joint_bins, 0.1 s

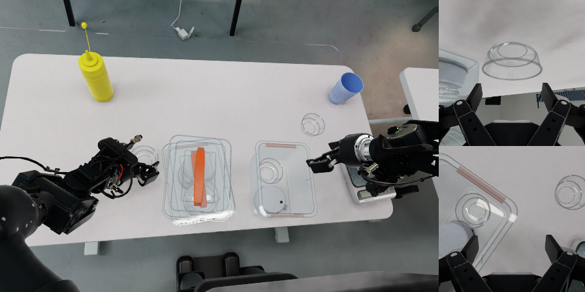R joints 98 -38 -35 101 124 -26 19, 366 -215 159, 25 15 -96, 53 -85 1, 87. L joints -58 33 35 -64 86 22 -9, 408 255 56, 54 -46 -70, 65 76 -1, 87. Camera 138 200 851, 34 -18 -92, -7 -98 17

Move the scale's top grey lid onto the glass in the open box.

130 121 120 126 123 129 119 255 128 128 128 128 128 128 128 255
